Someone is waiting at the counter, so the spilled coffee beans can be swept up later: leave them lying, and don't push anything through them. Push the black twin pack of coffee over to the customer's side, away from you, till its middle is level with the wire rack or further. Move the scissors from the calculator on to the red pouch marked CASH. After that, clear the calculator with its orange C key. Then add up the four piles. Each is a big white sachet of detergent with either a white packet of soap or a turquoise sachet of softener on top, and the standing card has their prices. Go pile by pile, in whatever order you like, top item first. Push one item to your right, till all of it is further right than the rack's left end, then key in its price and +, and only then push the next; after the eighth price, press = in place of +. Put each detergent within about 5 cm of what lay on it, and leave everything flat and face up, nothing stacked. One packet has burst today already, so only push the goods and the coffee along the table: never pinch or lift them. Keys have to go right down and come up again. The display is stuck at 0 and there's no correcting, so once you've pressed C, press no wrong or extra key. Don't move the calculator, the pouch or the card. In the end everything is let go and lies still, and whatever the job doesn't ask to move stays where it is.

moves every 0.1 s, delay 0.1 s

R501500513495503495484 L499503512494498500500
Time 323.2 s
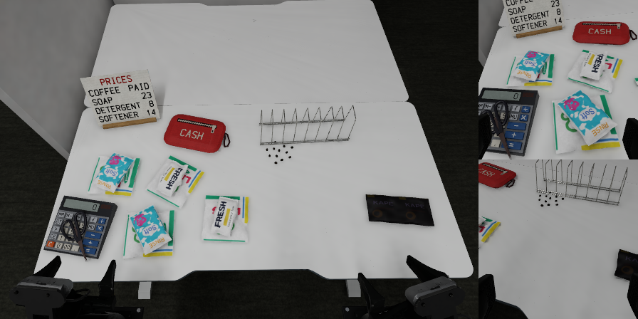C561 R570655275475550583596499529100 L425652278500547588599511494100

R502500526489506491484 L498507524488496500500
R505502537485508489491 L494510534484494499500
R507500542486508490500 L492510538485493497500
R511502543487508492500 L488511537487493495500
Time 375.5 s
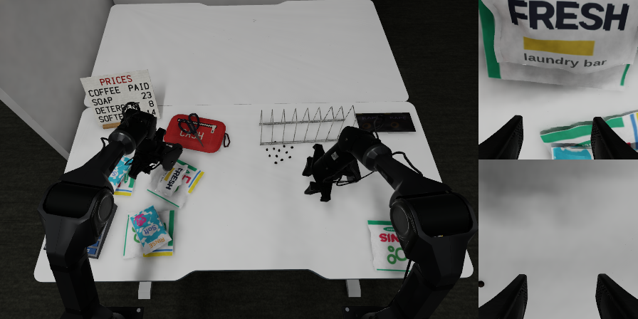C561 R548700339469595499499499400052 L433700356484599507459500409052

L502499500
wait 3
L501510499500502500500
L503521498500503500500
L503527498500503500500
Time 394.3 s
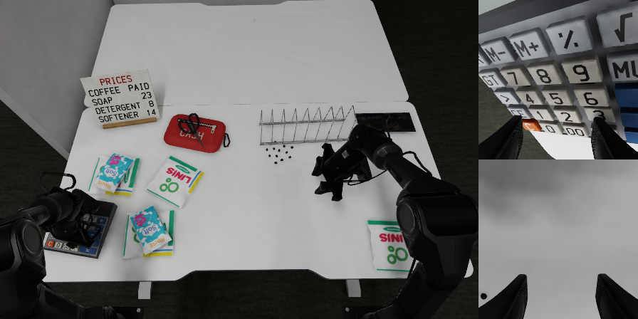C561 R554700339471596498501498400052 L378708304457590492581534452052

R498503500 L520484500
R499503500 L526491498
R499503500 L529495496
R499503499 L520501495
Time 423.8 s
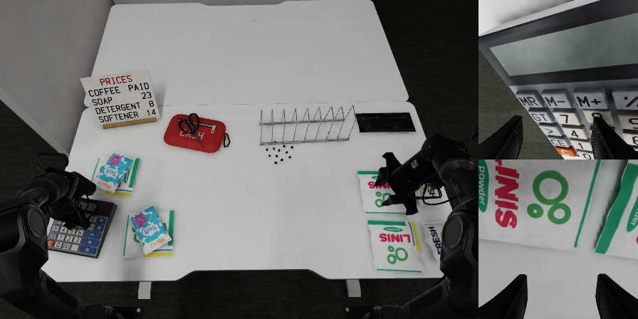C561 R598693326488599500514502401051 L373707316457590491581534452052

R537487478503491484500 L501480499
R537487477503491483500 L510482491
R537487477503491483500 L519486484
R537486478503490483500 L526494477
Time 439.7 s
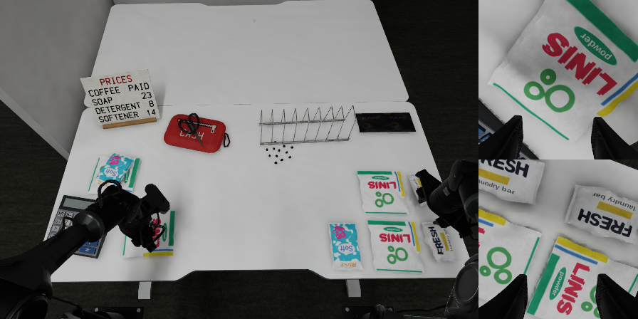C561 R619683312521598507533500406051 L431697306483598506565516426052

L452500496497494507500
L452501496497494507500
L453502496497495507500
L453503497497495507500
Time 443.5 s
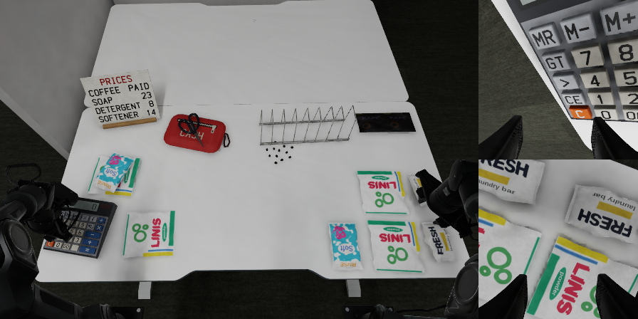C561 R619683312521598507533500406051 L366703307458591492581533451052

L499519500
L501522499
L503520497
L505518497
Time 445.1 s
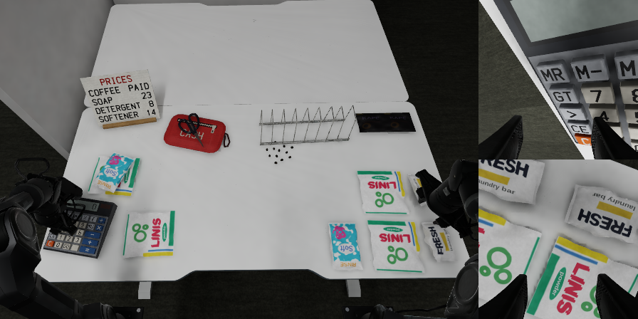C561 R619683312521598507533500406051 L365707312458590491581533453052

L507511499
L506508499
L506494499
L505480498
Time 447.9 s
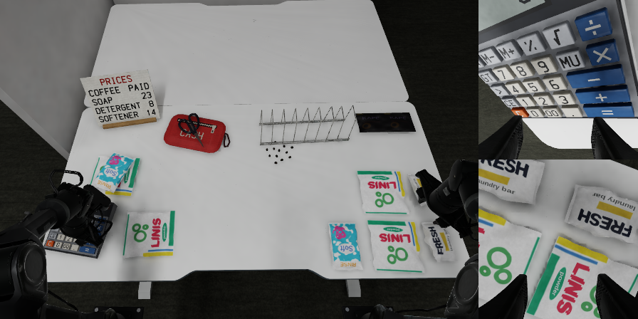C561 R619683312521598507533500406051 L389701304458591494577532444052

L522496500493521495500
L522498498492521495500
L522499497492521495500
L522500497492521495500
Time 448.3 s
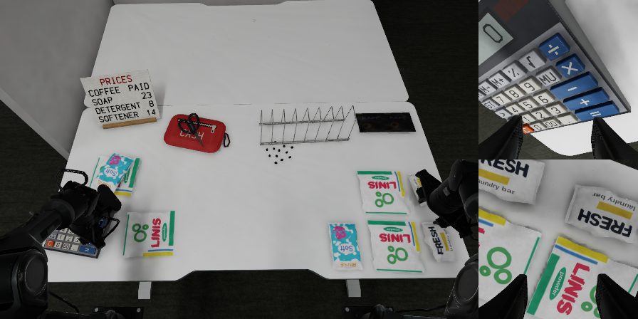C561 R619683312521598507533500406051 L394700306461592498563525426052

L522501496492522495500
L523502496492522496500
L522503496492522496500
L522505497492521495500
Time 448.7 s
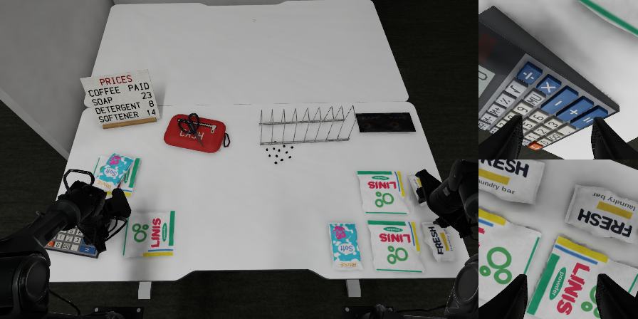C561 R619683312521598507533500406051 L401701307464593499544516412052

L520506497493520495500
L518506497494518495500
L516507497495515496500
L512506496496510497500
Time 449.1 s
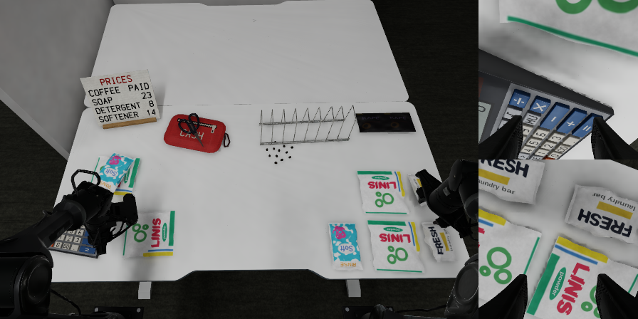C561 R619683312521598507533500406051 L405702307468595500525508404052

L511506496496509497500
L510507496496509497500
L511509496495511497500
L512509496495511497500
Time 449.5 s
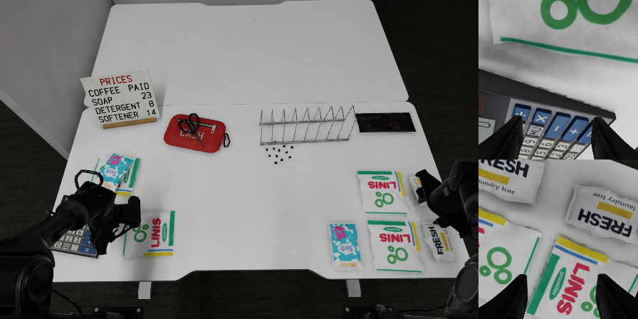C561 R619683312521598507533500406051 L407702308469595500516505401052

L510508496496508497500
L508506495497505498500
L506504495498503498500
L505504494498502498500
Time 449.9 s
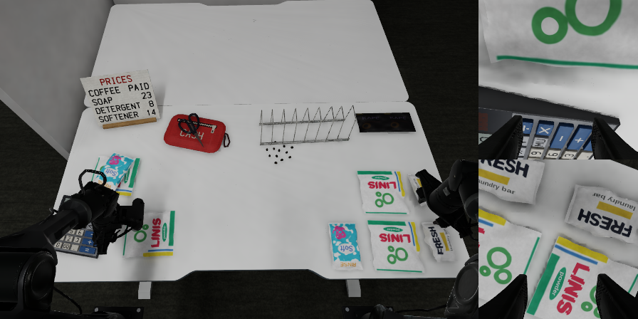C561 R619683312521598507533500406051 L409704308471596501508503400052

L504503494
L504503494
L503502496
L502501498
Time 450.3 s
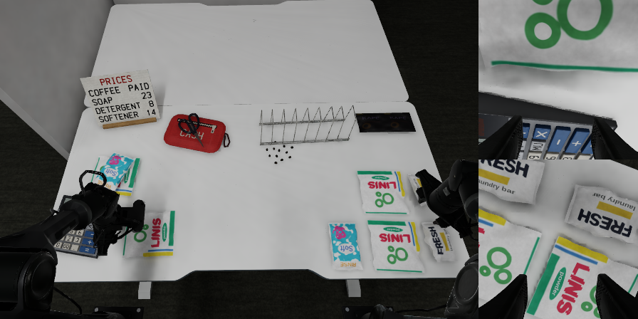C561 R619683312521598507533500406051 L410704307472596500507502400052

hold
hold
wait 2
L500509501
L501516502500501500500
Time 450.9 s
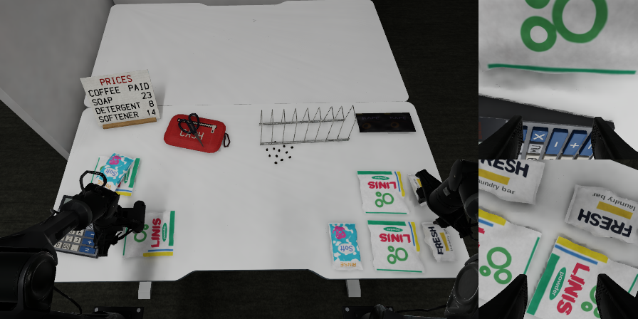C561 R619683312521598507533500406051 L410705307473596499507501400052

L501519502
L500517503501502501500
L498514503
L498511502
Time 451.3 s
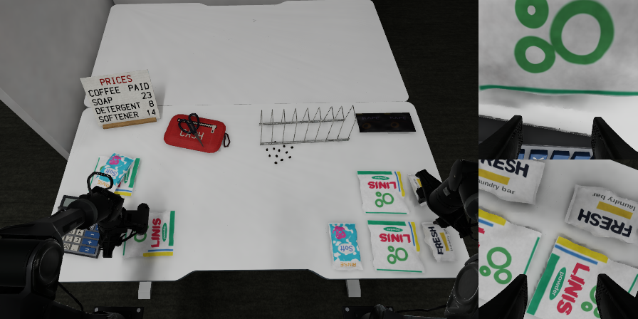C561 R619683312521598507533500406051 L411710307474596500505501400052

L498510501
L498509501
L498509501
L498509501
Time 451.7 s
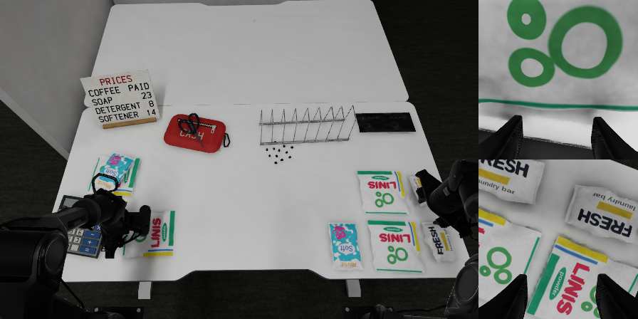C561 R619683312521598507533500406051 L411714307473596500505502400052

L498506501
L498503500
L498501500
L498501499
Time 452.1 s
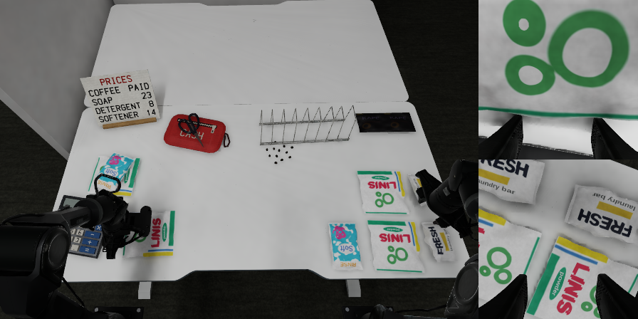C561 R619683312521598507533500406051 L411715307473596500505502400052

L498501499
L498501499
L498501499
L498501499
L498501499
L503500499
L508498500
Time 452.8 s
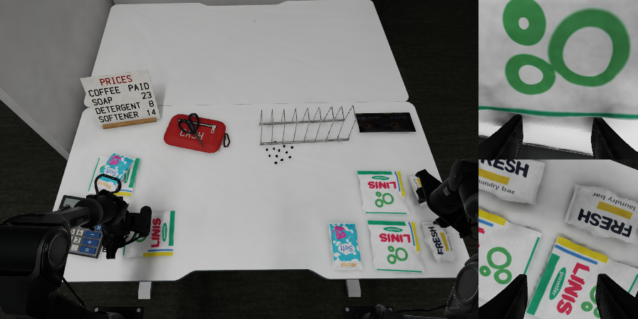C561 R619683312521598507533500406051 L411715308473596501504502400052

L513499500
L516499501
L518499502499500500500
L521499502
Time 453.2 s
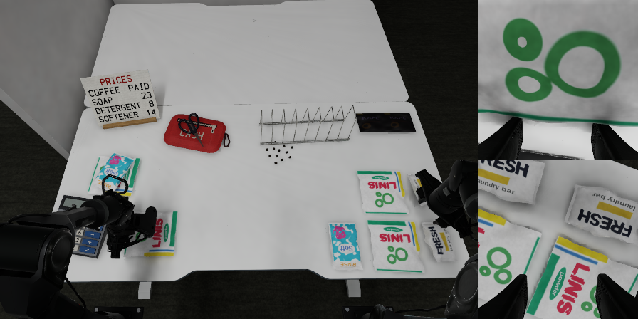C561 R619683312521598507533500406051 L415715308472596501502502400052

L525498504499501500500
L529498505500501500500
L532498505500502500500
L533498505500502500500
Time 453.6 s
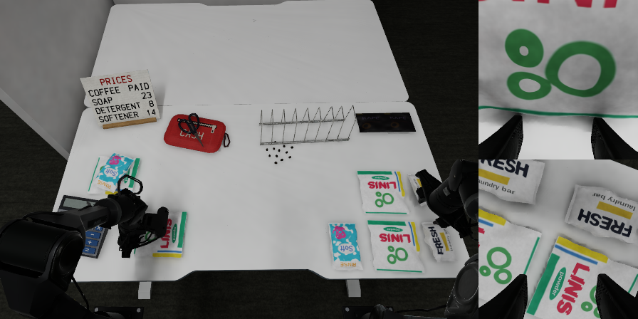C561 R619683312521598507533500406051 L423715308472596502498501400052

L534498504500502500500
L535498503500501500500
L537498502500501500500
L537498502500501500500
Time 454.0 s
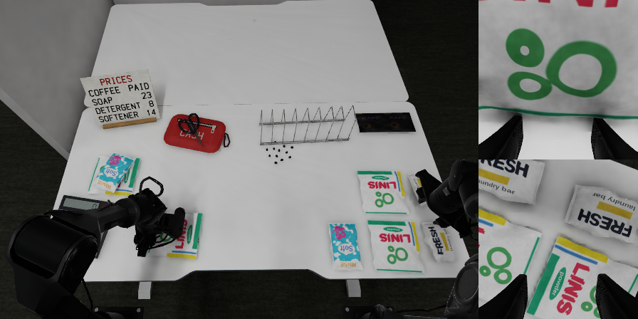C561 R619683312521598507533500406051 L434715309472596503493501400052

L538498501
L539498501499500500500
L540498500499500500500
L541498499499500500500
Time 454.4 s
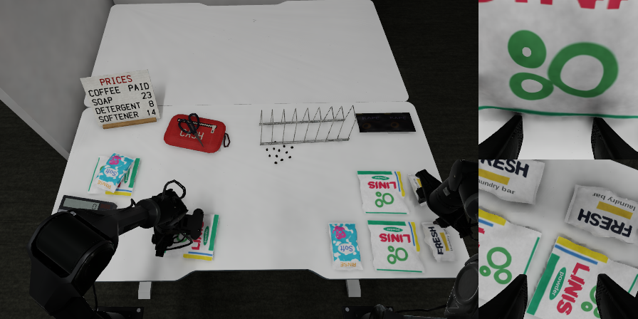C561 R619683312521598507533500406051 L446715309472596504490501401052

L542498498500500500500
L543497497
L543497497
L544497496500499499500
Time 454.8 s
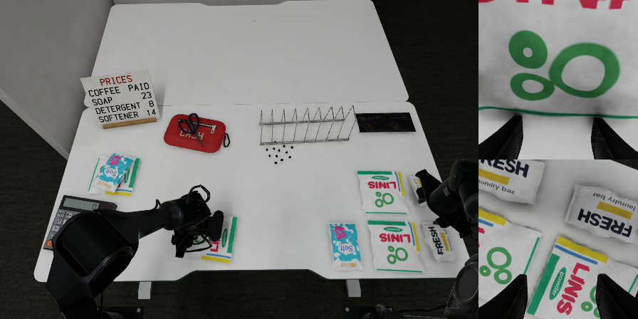C561 R619683312521598507533500406051 L460715309471596505487501401052

L544498495
L544498495
L543497495
L544497494499497498500
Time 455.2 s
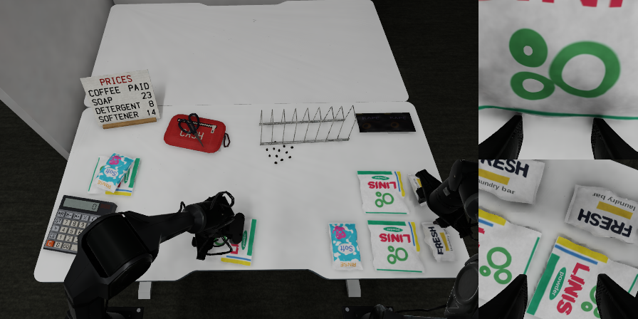C561 R619683312521598507533500406051 L474715307472596506486502401052

L544498494499497497500
L545498493498497495500
L545498493498496494500
L545498493498496493500
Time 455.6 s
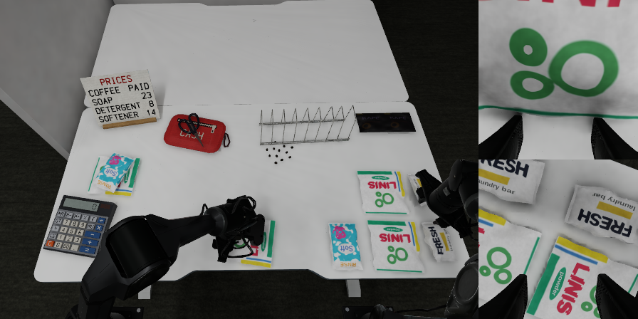C561 R619683312521598507533500406051 L487715306475597505487502401052

L545498493499496493500
L545497493499496493500
L546497493499495493500
L546498493499495492500
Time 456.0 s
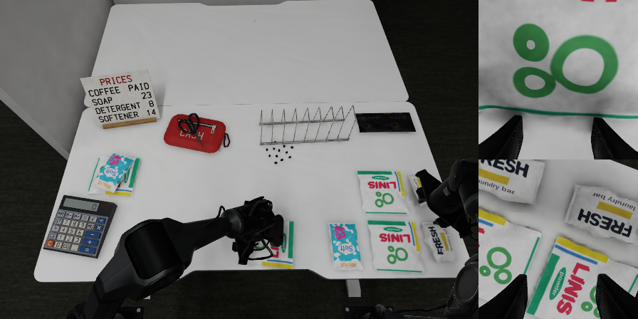C561 R619683312521598507533500406051 L501715304482598504490502401052

L543498493498495492500
L541498494498495492500
L534497495499495493500
L528497495499496494500
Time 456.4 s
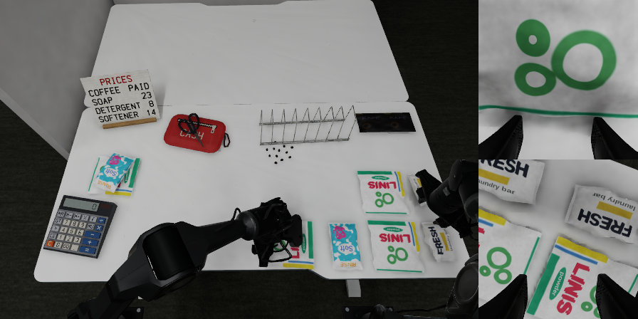C561 R619683312521598507533500406051 L514716302489599503494502400052

L521497495499497495500
L518497497499498496500
L510496498499498497500
L503494498
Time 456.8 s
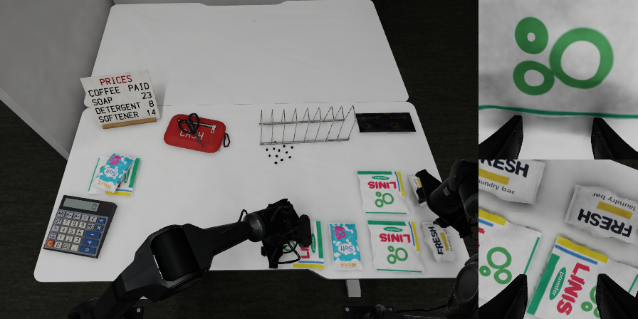C561 R619683312521598507533500406051 L520716301493600502497502400052

L493483498
L487472498
L485462499
L486454501
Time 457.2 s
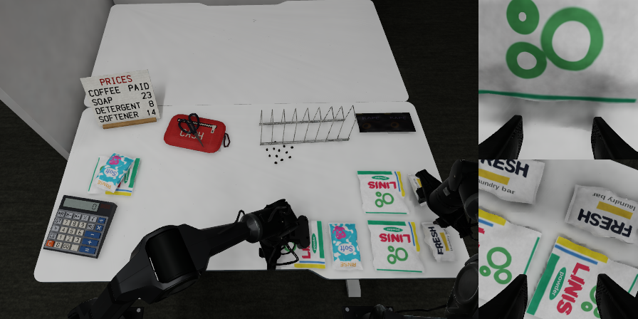C561 R619683312521598507533500406051 L518713300493600502497502400052

L490465501
L494478500
L498489499
L498492499
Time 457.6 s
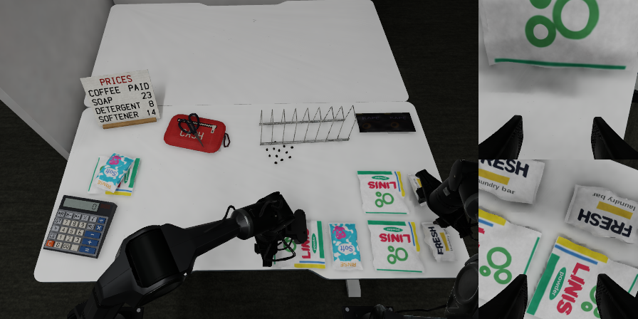C561 R619683312521598507533500406051 L515705301494600502498502400052

L499491499
L499492500
L500495500
L501497501
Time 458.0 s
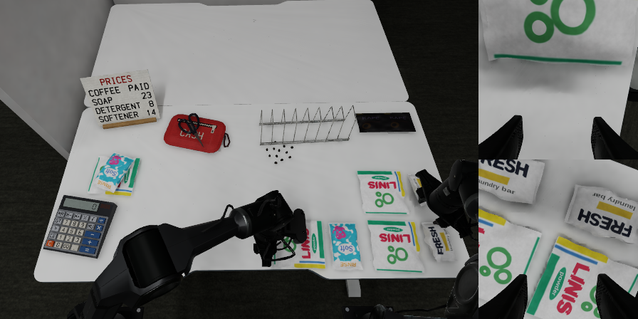C561 R619683312521598507533500406051 L515703300494600501498501400052

hold
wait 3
L488498502501497501500
L475498503501494502500
L463498504502492503500
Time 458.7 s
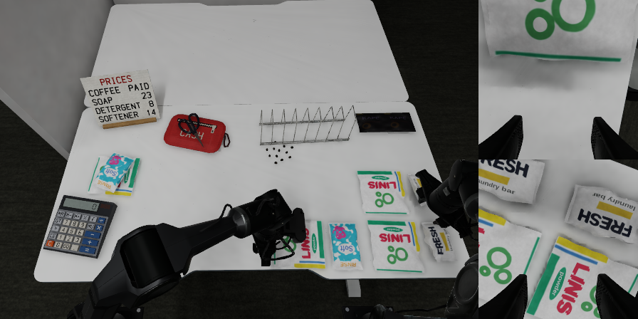C561 R619683312521598507533500406051 L513702300494600501499501400052

L458500506502491503500
L457500507503490503500
L457500507504490503500
L457500507504490503500
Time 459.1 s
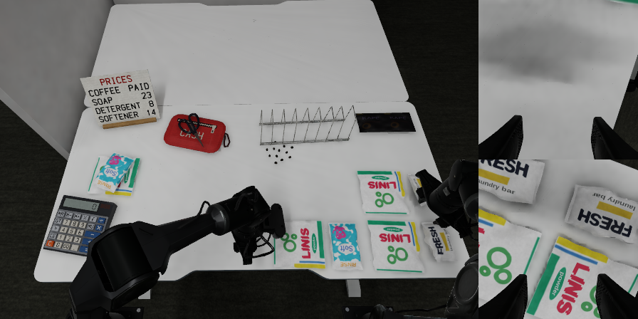C561 R619683312521598507533500406051 L499701301490599500509501400052

L458500507504491503500
L458500507503491503500
L457500507503491504500
L456500507503491504500
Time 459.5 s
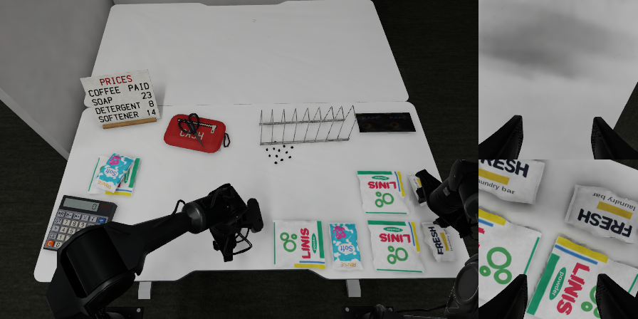C561 R619683312521598507533500406051 L485700303486599501520503402052

L456500507504491504500
L456500507504491504500
L457500506504491504500
L457500506503491504500
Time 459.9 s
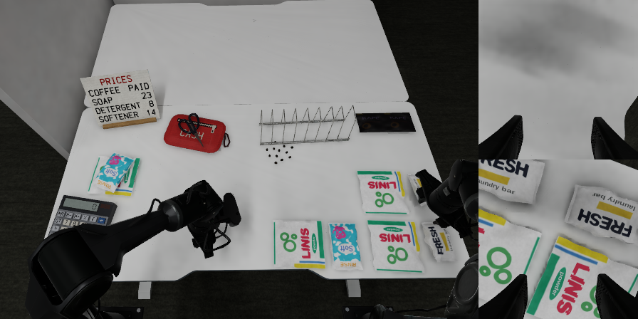C561 R619683312521598507533500406051 L471699305482598501530507405052

L456500506503491504500
L456500506503491504500
L456500506503491504500
L456500506503491504500
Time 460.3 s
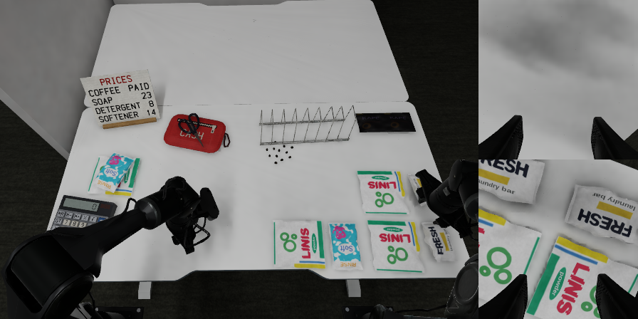C561 R619683312521598507533500406051 L457698306478598501540510409052

L456500505503491504500
L455500505503491504500
L455500505503492504500
L455501505503492504500
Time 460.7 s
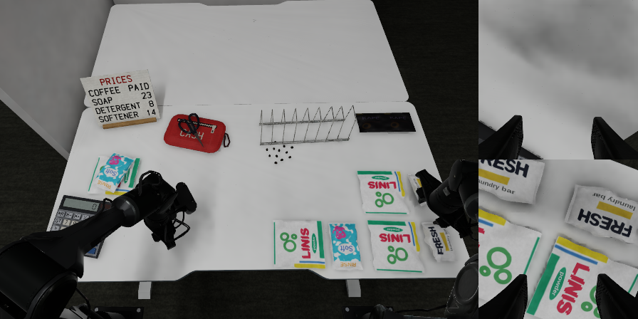C561 R619683312521598507533500406051 L443697308475597500551513415052

L456501505503493505500
L456502505502493505500
L456502505502493505500
L455503505502493504500
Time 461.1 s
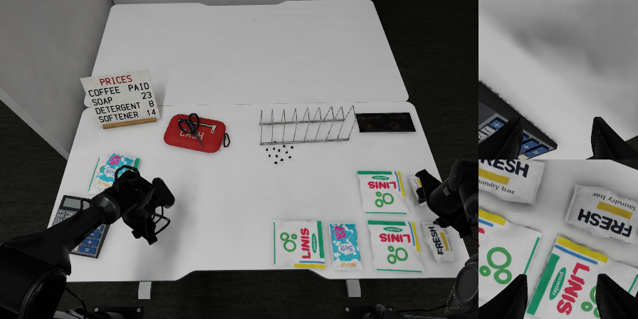C561 R619683312521598507533500406051 L429696310471596499560517422052

L455503505502493504500
L455504504502493504500
L456505504502493505500
L456506504502493505500
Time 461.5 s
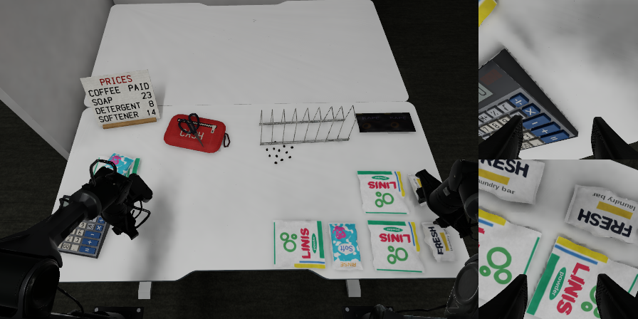C561 R619683312521598507533500406051 L415696312468595498567521429052

L456508503501493505500
L456509503500493504500
L456509505500493504500
L456508507501493504500
